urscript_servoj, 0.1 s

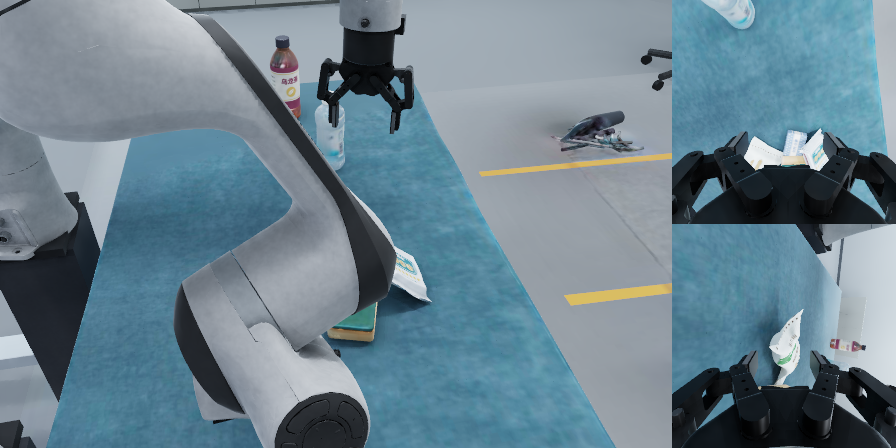R joints 1 11 -12 -147 64 113 67, 371 -148 100, -7 84 -54, -4 54 84, 59. L joints 4 12 -13 -116 -3 127 -119, 568 141 202, -5 -8 -100, 92 -40 -1, 85. Camera 358 -638 642, 16 77 -62, 98 -21 0
servoj([0.0113, 0.1978, -0.2045, -2.5711, 1.1229, 1.9726, 1.1747]) # right
rq_move(77) # right
servoj([0.0664, 0.2144, -0.2327, -2.0328, -0.0504, 2.2115, -2.0789]) # left
rq_move(0) # left

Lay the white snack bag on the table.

rq_move(76) # right
servoj([0.0664, 0.2260, -0.2436, -2.0035, -0.1518, 2.1992, -2.1648]) # left
